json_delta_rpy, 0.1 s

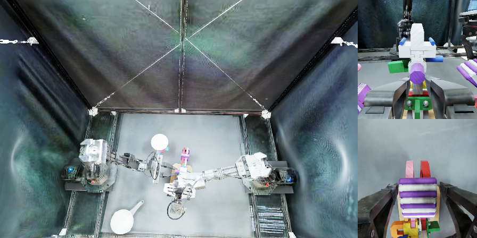R -121 3 124, -21 5 -98, 18 98 1, 58. L 0 22 135, -13 -99 -2, -99 13 0, 19. Camera -219 16 1240, 44 -1 -90, 1 -100 1

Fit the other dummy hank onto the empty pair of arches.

{"right": {"position": {"x": 0.4, "y": -0.4, "z": -0.6}, "rotation": {"roll": -0.1, "pitch": 0.0, "yaw": 0.1}, "grip": 0.29}, "left": {"grip": 0.13}}
